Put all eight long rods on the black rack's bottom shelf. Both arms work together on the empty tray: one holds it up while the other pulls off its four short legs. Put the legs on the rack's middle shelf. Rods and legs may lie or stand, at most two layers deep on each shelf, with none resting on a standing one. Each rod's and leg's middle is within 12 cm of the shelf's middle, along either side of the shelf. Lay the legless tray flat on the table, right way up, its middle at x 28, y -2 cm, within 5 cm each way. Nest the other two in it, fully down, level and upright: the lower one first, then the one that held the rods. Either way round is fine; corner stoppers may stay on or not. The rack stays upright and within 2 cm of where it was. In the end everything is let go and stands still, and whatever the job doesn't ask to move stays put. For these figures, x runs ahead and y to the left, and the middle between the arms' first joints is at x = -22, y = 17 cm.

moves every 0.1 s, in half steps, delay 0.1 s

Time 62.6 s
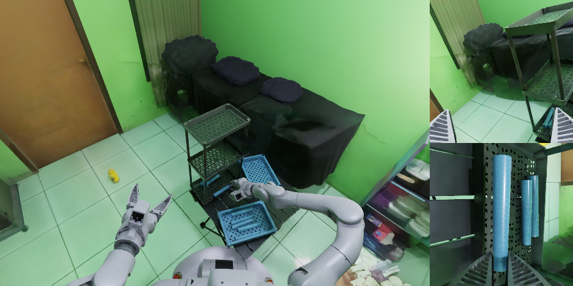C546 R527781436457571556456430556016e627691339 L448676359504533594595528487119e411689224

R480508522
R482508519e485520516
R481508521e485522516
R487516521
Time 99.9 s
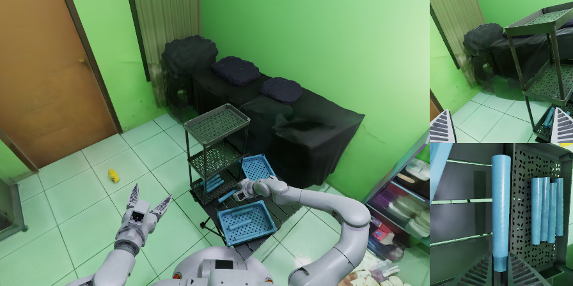C546 R534779426467583544449445566015e627686338 L448676359504533594595528487119e411689224

R479514520
R479514520
R481514516e484518519
R481516516e484522519
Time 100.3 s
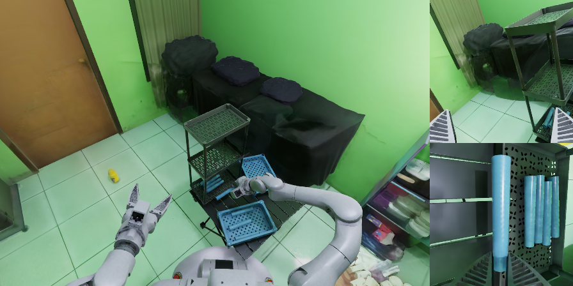C546 R530780430466583544449445566015e623688342 L448676359504533594595528487119e411689224

R486520518
R486518520
R481516521
R480516518
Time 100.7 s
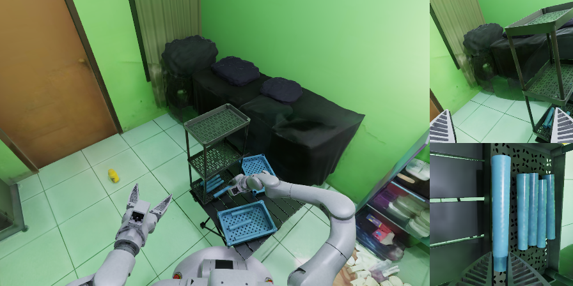C546 R527782435467583544449445566015e620690345 L448676359504533594595528487119e411689224

R480516518
R480516518
R482516514
R485518511
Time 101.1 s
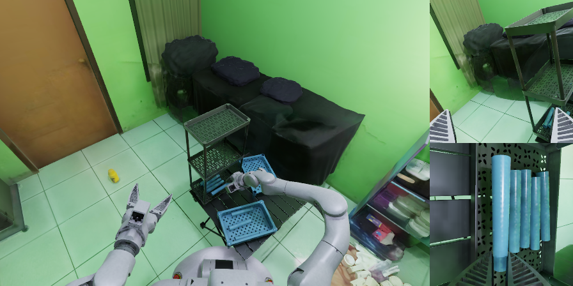C546 R524783440467583544449445566015e616692349 L448676359504533594595528487119e411689224

R485518511
R488516508e487522510
R490518505e493522508
R496524505
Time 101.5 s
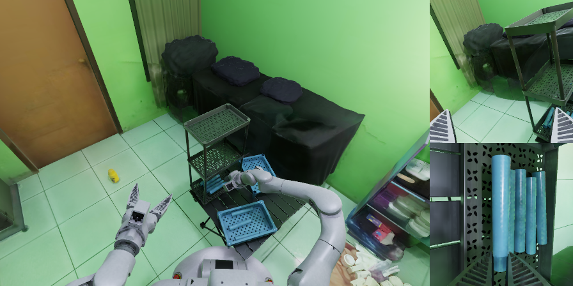C546 R522785442466583544449445566015e613694351 L448676359504533594595528487119e411689224

R496522505
R491518505
R491516505
R494514504
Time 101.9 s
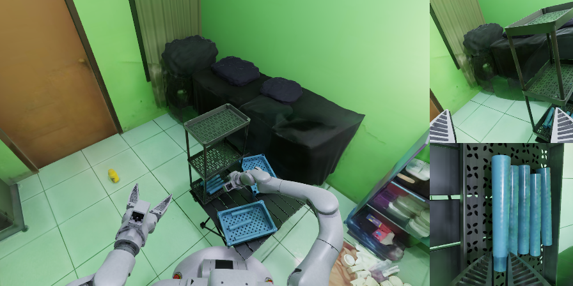C546 R521788443467584544449445567015e612696351 L448676359504533594595528487119e411689224

R495512502
R496508500500498500514
R496504500500498500513
R498504499500500500511
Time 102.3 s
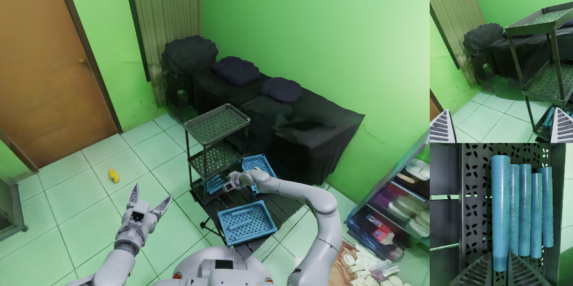C546 R521789444467584543449445566021e612697352 L448676359504533594595528487119e411689224

R498506499
R500494496
R502482494
R506472496
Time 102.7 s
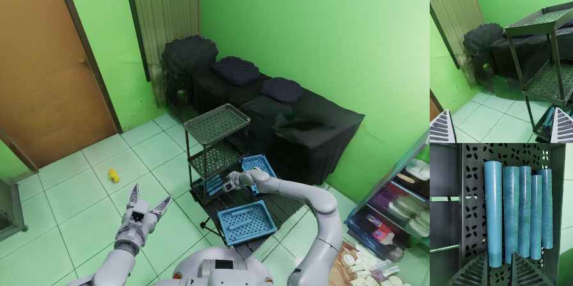C546 R521788443466584543449445566026e612696352 L448676359504533594595528487119e411689224

R504478500
R502490501
hold
hold
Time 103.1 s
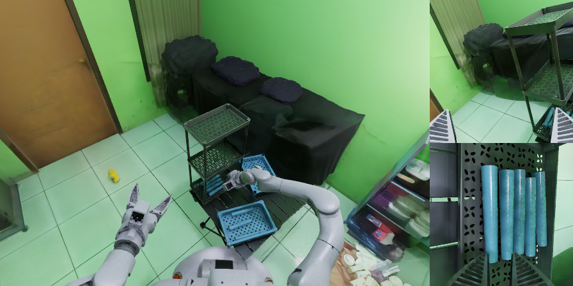C546 R521785442466584543449445566026e613695351 L448676359504533594595528487119e411689224

hold
hold
hold
R507494492
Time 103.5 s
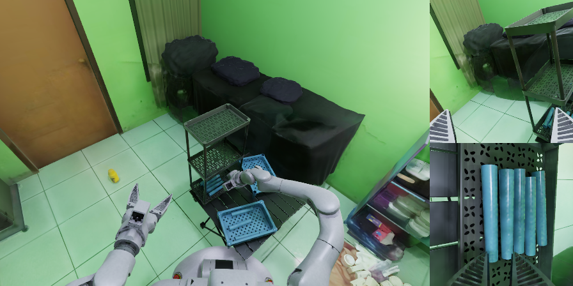C546 R521785443467584543449445566026e613694351 L448676359504533594595528487119e411689224

R512488485
R518486481
R521488480
R522490483
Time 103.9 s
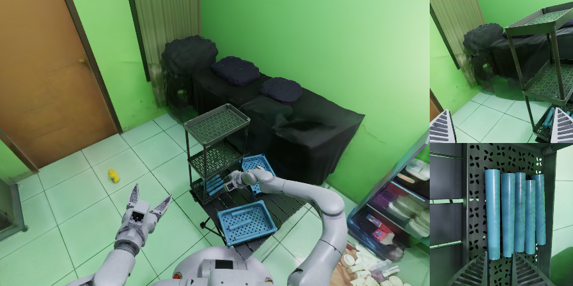C546 R523782439466583543449445566026e616693349 L448676359504533594595528487119e411689224

R520490482
R521490478
R520490478
R521490478499502497500
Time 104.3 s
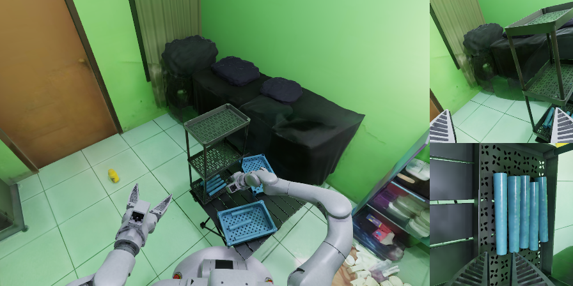C546 R526779435466583543449445566026e620691346 L448676359504533594595528487119e411689224

R521492480
R517494479496502499500e515504489
R518496477494502498500e513506490
R516498476495502496500
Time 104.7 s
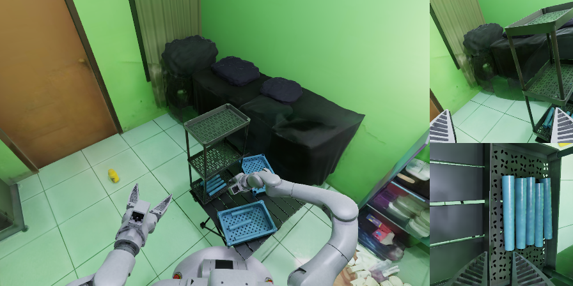C546 R529777431468585542449447568026e622690344 L448676359504533594595528487119e411689224

R515502474493502495500
R512496475495502496500
R512496475495504496500
R513500473493504495500
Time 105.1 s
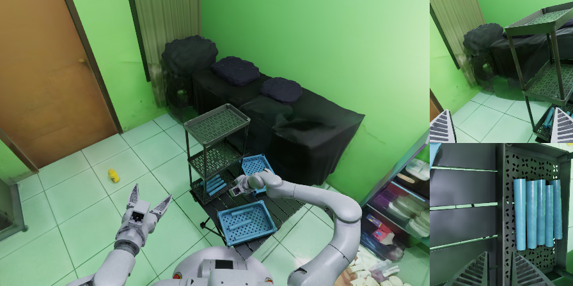C546 R532777425471588539449452571026e623689342 L448676359504533594595528487119e411689224

R513502473491504494500
R511502472491504494500e499504502
R508500473493504495500e499506502
R512508470491504494500
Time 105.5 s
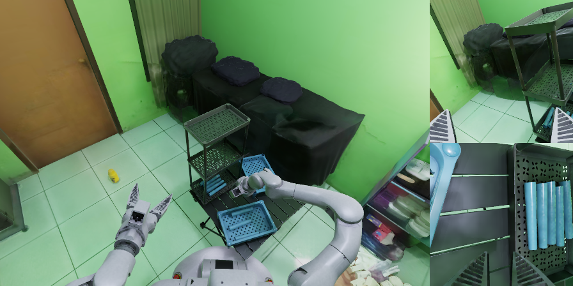C546 R534776420475590535449457575026e623687342 L448676359504533594595528487119e411689224

R512508470491504496500
R508502475493504497500
R507500477493504495500
R510500476493504495500
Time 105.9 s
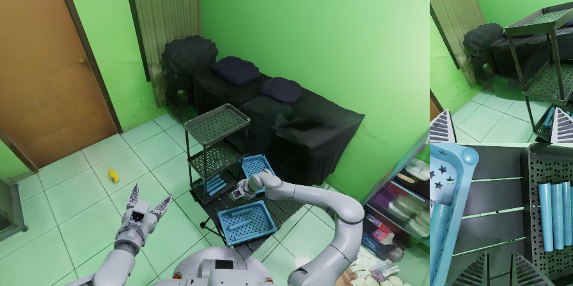C546 R536777414479593530451464579026e623687342 L448676359504533594595528487119e411689224

R508500473493502495500
R509500471493502495500
R509500471493504495500
R509500471491504494500e496504505
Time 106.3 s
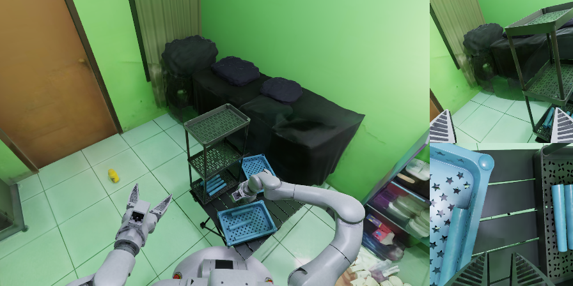C546 R538777408483595525452469582026e622685342 L448676359504533594595528487119e411689224

R508498473491504494500e496504505
R510508476493504495500
R508508473493502495500
R508504469491502494500
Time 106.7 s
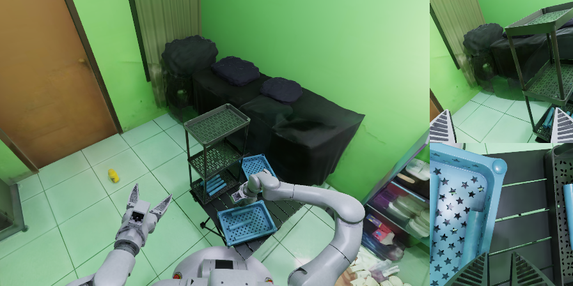C546 R540777403486597521453475585026e622685343 L448676359504533594595528487119e411689224

R509500471491504494500
R508500473493504495500
R508500473493504495500
R509500471493502495500
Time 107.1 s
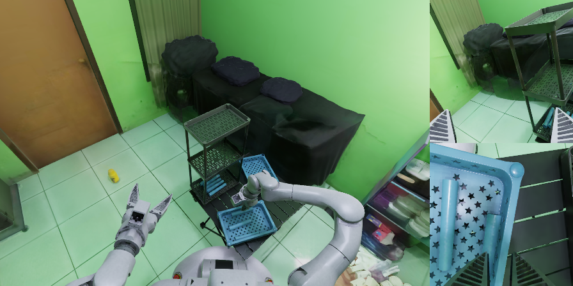C546 R542777398490598516455481587026e621684343 L448676359504533594595528487119e411689224

R508500473493502495500
R508502475493504495500
R507502477493504495500
R506500479495502496500e492478499
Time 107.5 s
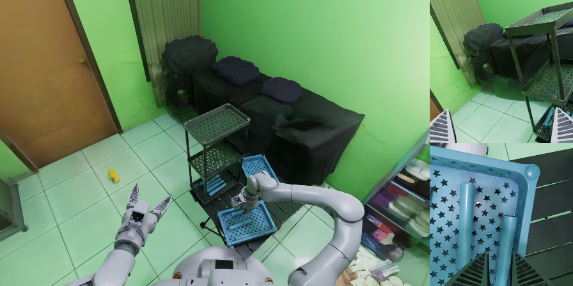C546 R544777392494599510457488589026e620682343 L448676359504533594595528487119e411689224

R505500483494502498500e493476497
R507498488497500497500
R504500489497500497500
R506502485495502496500
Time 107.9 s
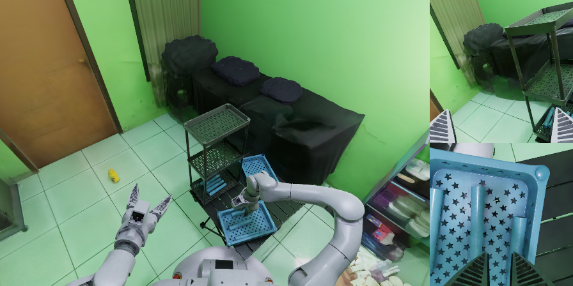C546 R545777389495600508458491590026e619679343 L448676359504533594595528487119e411689224

R508504486
R506504490496502499500
R504504489e495480496
R506502490496502499500e493476495
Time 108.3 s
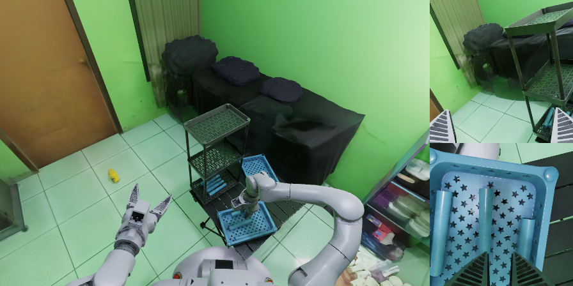C546 R546778385497600504459495591026e618678343 L448676359504533594595528487119e411689224

R501496498
R501500496499500497500
R503504493
R505504493
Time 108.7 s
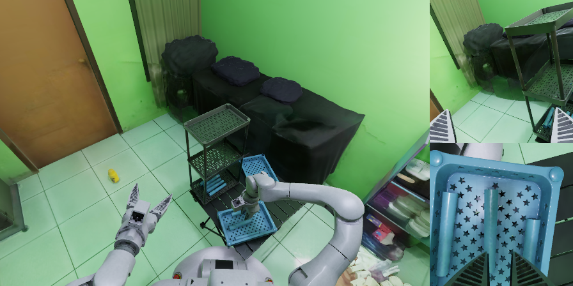C546 R546777384498600504459496591026e618675343 L448676359504533594595528487119e411689224

R507504494496502499500
R507504494e493484497
R505504493e493480497
R501498498501498498500
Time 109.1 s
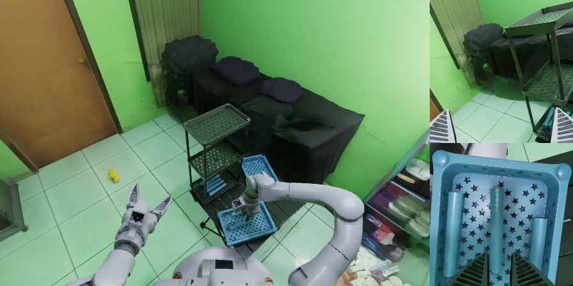C546 R547777382498600502461498592026e617674342 L448676359504533594595528487119e411689224

R502500494
R504504491496500499500
R504504491
R504504495
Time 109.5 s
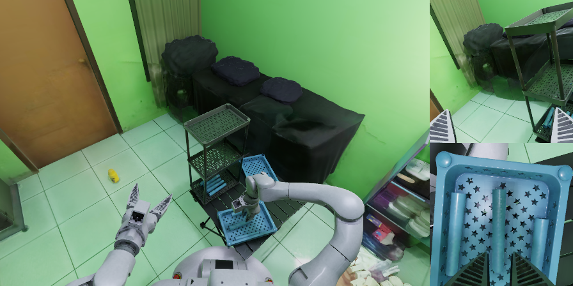C546 R547777381499600501460499592026e617672342 L448676359504533594595528487119e411689224

R503504497e494490500
R503504499e494490500
R499500504
hold
